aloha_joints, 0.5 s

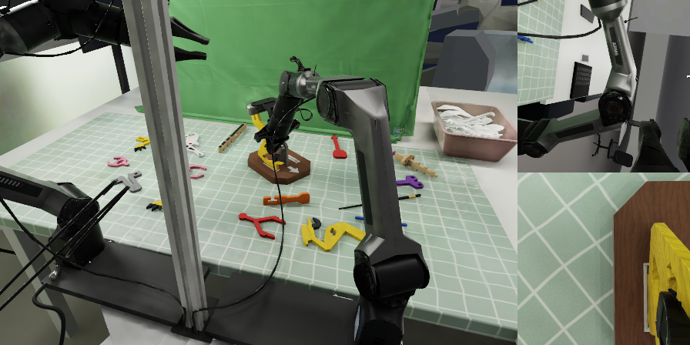R joints 32 124 -103 10 53 -27, 421 5 83, 22 29 -93, 81 -58 1, 8. L joints -21 49 -63 -58 58 -37, 157 67 406, 35 -90 -27, 13 -23 96, 20. Camera -390 -207 531, 81 25 -54, 29 -96 0
[-0.369, 0.864, -1.103, -1.014, 1.013, -0.646, 0.20, 0.555, 2.163, -1.803, 0.174, 0.925, -0.474, 0.08]

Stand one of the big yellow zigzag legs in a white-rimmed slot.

[-0.369, 0.864, -1.103, -1.014, 1.013, -0.646, 0.21, 0.558, 2.186, -1.879, 0.149, 1.016, -0.451, 0.00]
